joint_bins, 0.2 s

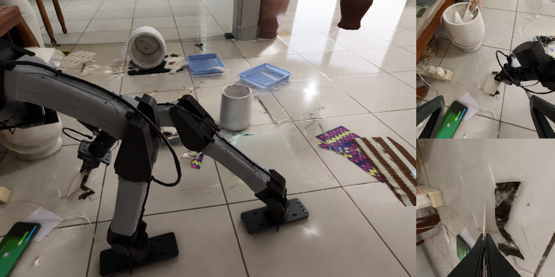R joints 54 146 127 -33 -21 66, 326 344 62, 6 67 -74, -7 -74 -67, 3. L joints 69 73 98 -86 42 51, 190 378 355, 76 9 -65, 11 -99 -1, 98. Camera -404 137 684, 75 -24 -61, -30 -95 0

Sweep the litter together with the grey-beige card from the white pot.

127 111 105 127 132 128 0 128 128 128 128 128 128 255
